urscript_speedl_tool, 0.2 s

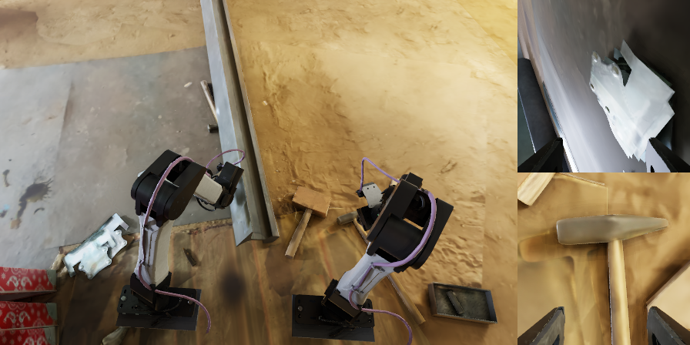R 337 910 397, -11 95 27, 95 3 30, 46. L -214 905 535, -61 49 62, 30 87 -39, 45. Camera 1023, 0 85 53, 100 0 0

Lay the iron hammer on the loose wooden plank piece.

speedl(in_tool([-0.011, 0.008, 0.032, -0.01, 0.01, -0.07]), a=5) # right
rq_move(128) # right
speedl(in_tool([0.011, 0.145, 0.075, -0.04, 0.01, 0.00]), a=5) # left
rq_move(130) # left
